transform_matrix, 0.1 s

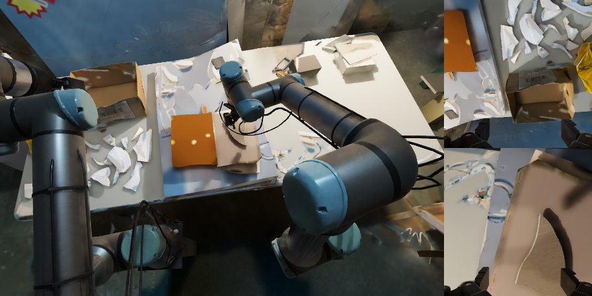R 461 -53 144, -4 -19 -98, -30 94 -17, 87. L 408 473 478, 49 -1 -87, 0 100 -1, 88. Camera -32 53 1023, 40 -1 -92, -5 -100 -2
right matrix: -0.954 -0.298 -0.043 0.461 -0.285 0.939 -0.192 -0.053 0.098 -0.171 -0.980 0.144; gripper: 0.087
left matrix: -0.871 -0.001 0.491 0.408 -0.006 1.000 -0.008 0.473 -0.491 -0.010 -0.871 0.478; gripper: 0.088

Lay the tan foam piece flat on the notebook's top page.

right matrix: -0.953 -0.299 -0.047 0.453 -0.285 0.939 -0.193 -0.141 0.102 -0.171 -0.980 0.190
